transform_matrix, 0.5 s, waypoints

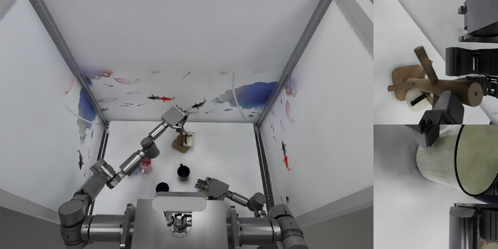R 270 -140 75, 10 26 -96, -78 -58 -24, 67, tips -58 -56 143, -82 -139 145, -52 -147 140, -6 -90 64. L 635 22 287, 3 -15 -99, 97 -25 6, 0, tips -57 96 112, -59 121 118, -22 94 84, -11 105 32. Camera -106 -17 1418, 54 0 -84, 2 -100 1
right matrix: 0.623 -0.776 0.100 0.270 -0.768 -0.583 0.264 -0.140 -0.146 -0.242 -0.959 0.075; gripper: 0.067; thumb: -0.058 -0.056 0.143; index: -0.082 -0.139 0.145; middle: -0.052 -0.147 0.140; ring: -0.006 -0.090 0.064
left matrix: 0.253 0.967 0.028 0.635 0.958 -0.246 -0.146 0.022 -0.134 0.064 -0.989 0.287; gripper: 0.000; thumb: -0.057 0.096 0.112; index: -0.059 0.121 0.118; middle: -0.022 0.094 0.084; ring: -0.011 0.105 0.032

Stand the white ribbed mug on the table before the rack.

right matrix: 0.623 -0.775 0.107 0.270 -0.769 -0.581 0.267 -0.140 -0.145 -0.248 -0.958 0.070; gripper: 0.056; index: -0.082 -0.138 0.145; middle: -0.052 -0.146 0.140
left matrix: 0.252 0.967 0.028 0.635 0.958 -0.246 -0.145 0.022 -0.134 0.064 -0.989 0.287; thumb: -0.057 0.096 0.113; index: -0.059 0.121 0.117; middle: -0.022 0.093 0.084
